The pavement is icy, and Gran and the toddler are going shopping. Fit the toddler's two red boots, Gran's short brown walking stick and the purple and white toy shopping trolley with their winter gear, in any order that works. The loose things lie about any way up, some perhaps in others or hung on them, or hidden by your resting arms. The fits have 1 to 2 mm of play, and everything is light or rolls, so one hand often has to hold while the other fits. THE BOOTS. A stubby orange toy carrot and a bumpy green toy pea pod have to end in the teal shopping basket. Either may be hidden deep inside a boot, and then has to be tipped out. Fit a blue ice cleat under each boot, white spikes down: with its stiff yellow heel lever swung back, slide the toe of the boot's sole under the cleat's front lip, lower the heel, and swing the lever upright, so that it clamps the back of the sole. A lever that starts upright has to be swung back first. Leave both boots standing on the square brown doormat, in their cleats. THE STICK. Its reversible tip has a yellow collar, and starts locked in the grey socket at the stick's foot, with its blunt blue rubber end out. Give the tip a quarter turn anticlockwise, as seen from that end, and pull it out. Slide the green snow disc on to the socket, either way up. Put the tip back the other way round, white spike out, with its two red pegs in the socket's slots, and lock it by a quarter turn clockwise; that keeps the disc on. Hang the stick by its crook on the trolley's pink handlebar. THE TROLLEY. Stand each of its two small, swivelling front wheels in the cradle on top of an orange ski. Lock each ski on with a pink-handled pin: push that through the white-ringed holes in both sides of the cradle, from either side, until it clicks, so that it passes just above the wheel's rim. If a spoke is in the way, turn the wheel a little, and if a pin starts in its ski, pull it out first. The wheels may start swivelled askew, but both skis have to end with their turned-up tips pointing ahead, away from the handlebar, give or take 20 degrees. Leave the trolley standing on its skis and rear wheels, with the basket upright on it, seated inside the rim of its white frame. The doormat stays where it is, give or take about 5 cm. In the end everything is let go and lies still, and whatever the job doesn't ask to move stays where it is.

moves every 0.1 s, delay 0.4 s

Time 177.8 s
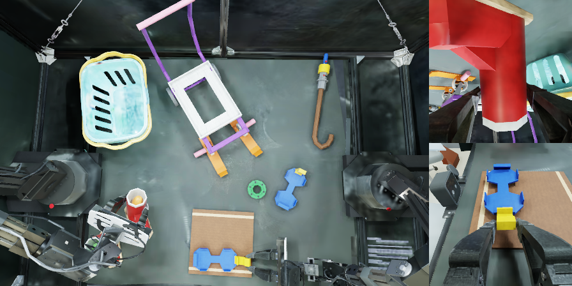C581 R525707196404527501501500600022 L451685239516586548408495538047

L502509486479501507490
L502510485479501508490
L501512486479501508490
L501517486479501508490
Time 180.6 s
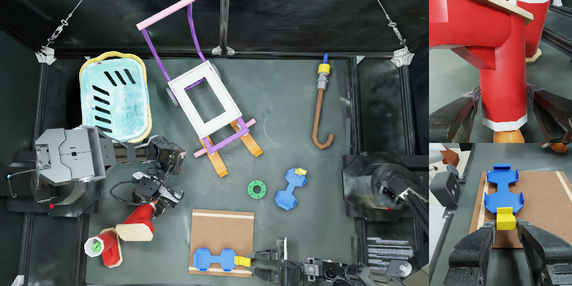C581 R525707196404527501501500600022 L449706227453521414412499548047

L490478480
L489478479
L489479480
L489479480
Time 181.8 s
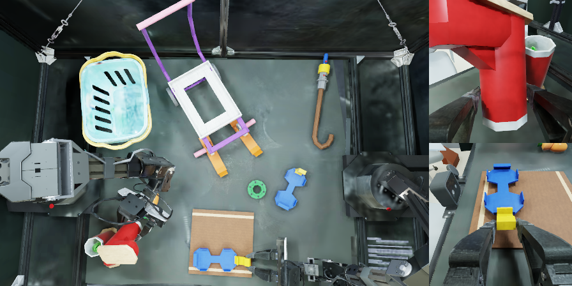C581 R525707196404527501501500600022 L443693215452520414413500549047

L499498499
hold
hold
hold
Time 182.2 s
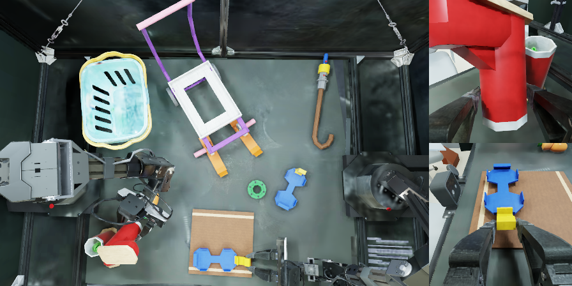C581 R525707196404527501501500600022 L443693214453519414412500548047

hold
L502493505504504496490
L504486510509508491490
L506481513512511487490
L509480514514512486490
L510478516515511485490
L511477517516510485490
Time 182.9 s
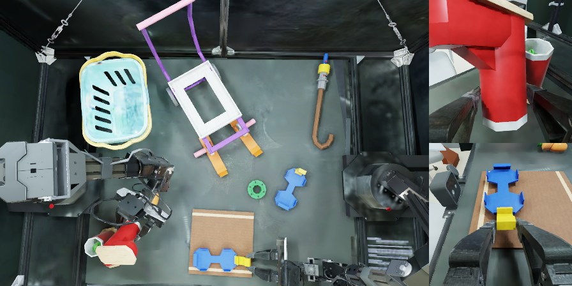C581 R525707196404527501501500600022 L442691215451522415413500550047

L511478517516508485490
L512479517516507484490
L514483517516506484490
L517487517517504484490
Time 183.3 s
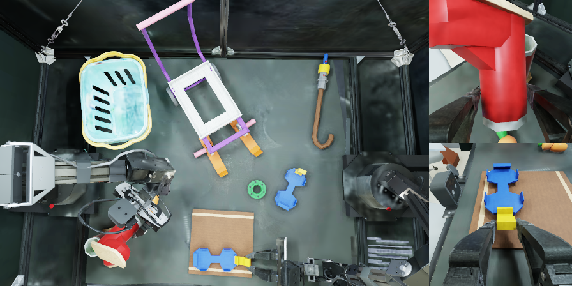C581 R525707196404527501501500600022 L444682221446546430422504562047

L520493517516503483490
L523496517516502482490
L526501518516501481490
L529504518515501481490
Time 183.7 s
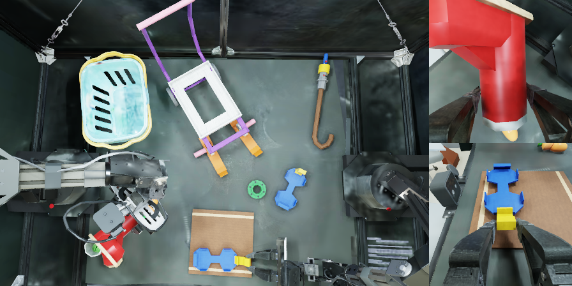C581 R525707196404527501501500600022 L447677226450564443427504568047

L533507518515502481490
L536510518514503480490
L538513517514503480490
L541513517513504479490
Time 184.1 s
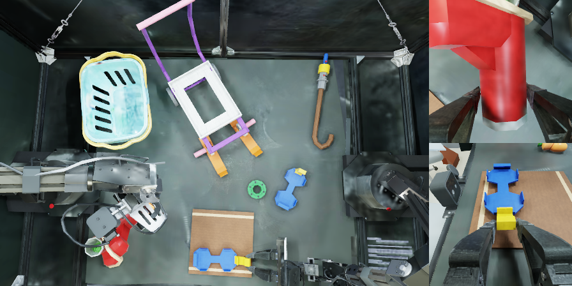C581 R525707196404527501501500600022 L453676233465584460430505571047

L541514516512506479490
L541516516512507480490
L540517514512508482490
L540516513512509482490
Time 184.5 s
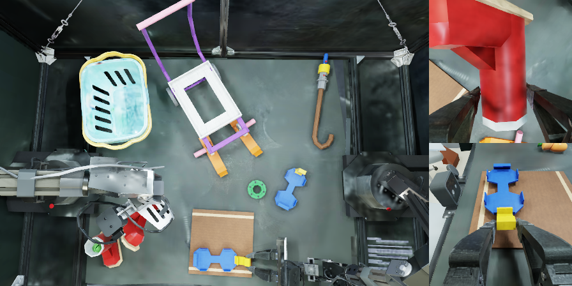C581 R525707196404527501501500600022 L464681239484596475433508574047

L539514511511510482490
L539511509510510481490
L539508506510511482490
L539506504510511482490
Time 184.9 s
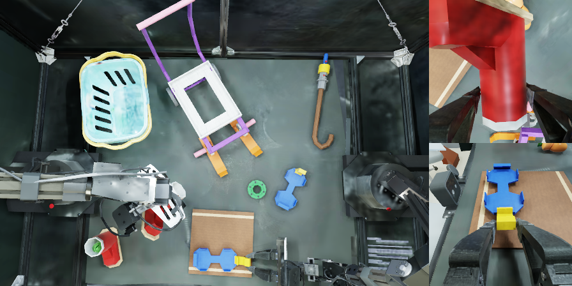C581 R525707196404527501501500600022 L477685243505599489442512581047

L538504501509512482490
L537502498509513482490
L536499495509514482490
L535498492508515482490
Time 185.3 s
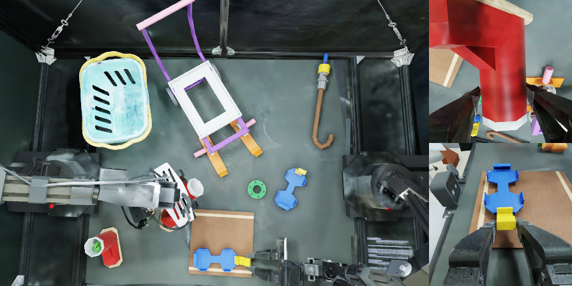C581 R525707196404527501501500600022 L489688246526597499454513588047

L533496490507515482490
L532495487507516483490
L530494483506516483490
L528493480506517483490
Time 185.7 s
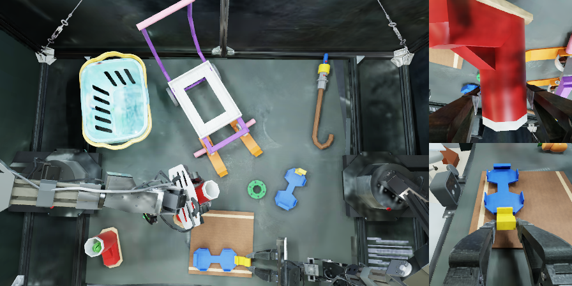C581 R525707196404527501501500600022 L500687244545589502471513595047

L526492477505517483490
L524492475505518483490
L521491472504518484490
L518491470504519484490
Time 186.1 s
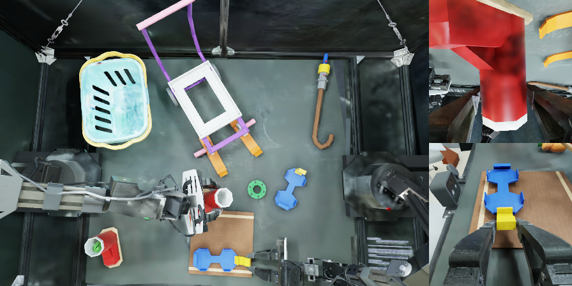C581 R525707196404527501501500600022 L509685239562579498490510599047

L515490468503519484490
L512490465502519485490
L508490463501519485490
L506490462501520485490
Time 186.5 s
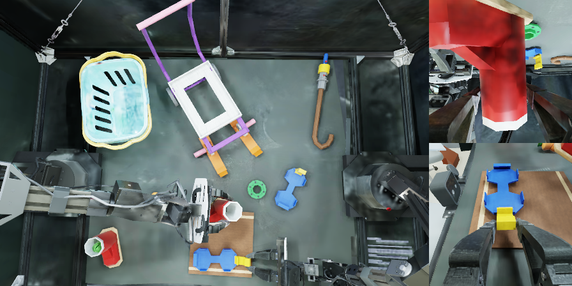C581 R525707196404528501501500600022 L515682231574566488512505599047

L502490461500520486490
L499490460500520486490
L495490459499521486490
L493490459499521487490
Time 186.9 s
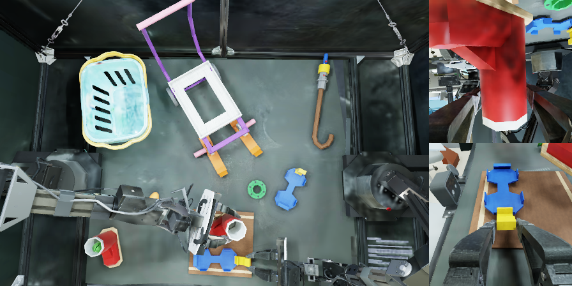C581 R525707196404528501501500600022 L517679220580554473533499595047

L495494472499514491490
L493495475499513492490
L492496476498513492490
L492495476498513492490
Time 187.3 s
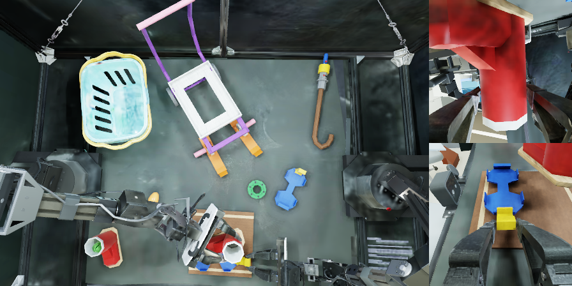C581 R525707196404528501501500600022 L516676207579542455553493585047

L494496481498510494490
L495501484499508495490
L496505487499507496490
L497505489499506497490
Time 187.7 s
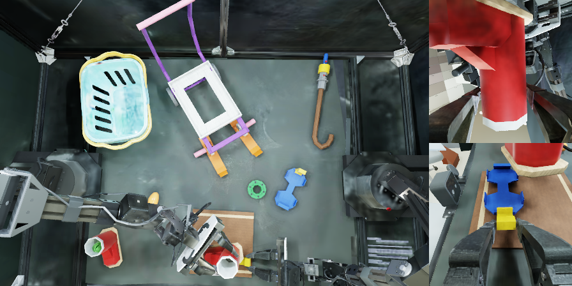C581 R525707196404528501501500600022 L513675200575535444563490577047

L498505491499505497490
L497505491499505497490
L497505490498505497490
L498504491498504497490
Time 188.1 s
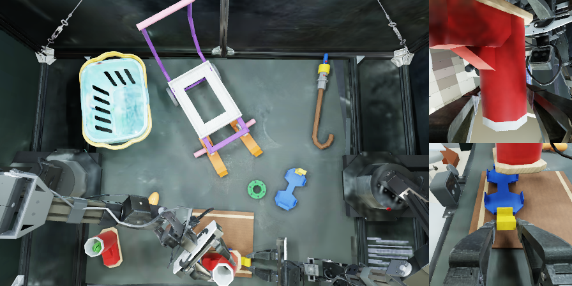C581 R525707196404528501501500600022 L511676196573533439567488573047

L499502492498503497490
L500500495499502498490
L500499496
L500499497
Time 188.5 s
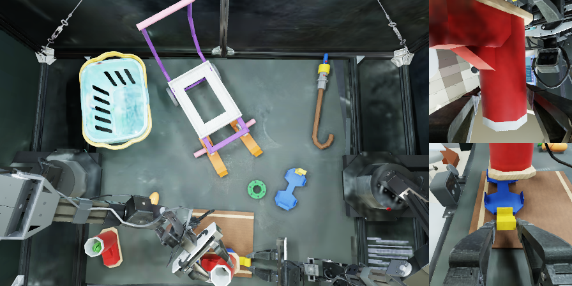C581 R525707196404528501501500600022 L510678194570531436570487571047

L501498497
L501499497
L501498497
L501497498
L502497498
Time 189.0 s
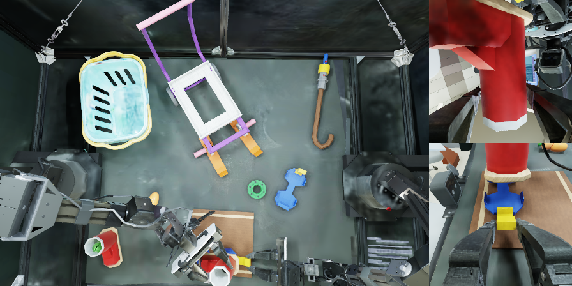C581 R525707196404528501501500600022 L509679194570530436570487570047

L502498499
L502498499
L501498499
hold
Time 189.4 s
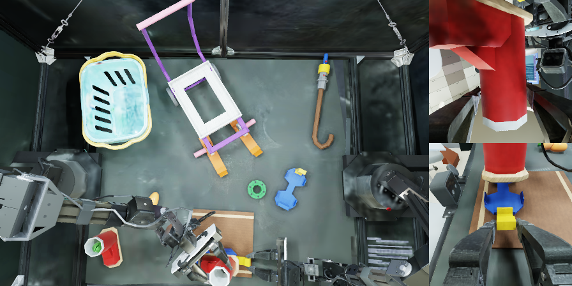C581 R525707196404528501501500600022 L509679193570530435571487570047

hold
hold
hold
hold
